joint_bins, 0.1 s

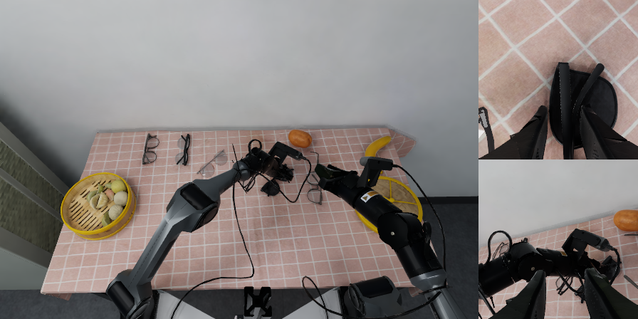R joints 12 43 -38 30 26 -1, 258 -194 309, 83 39 -39, 19 -86 -47, 30. L joints -42 143 -117 -4 37 -4, 431 -123 22, 34 -37 -86, -62 -78 9, 26. Camera -121 19 923, 56 0 -83, -1 -100 -1

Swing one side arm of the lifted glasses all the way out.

128 128 128 128 128 128 78 128 128 129 128 128 129 18
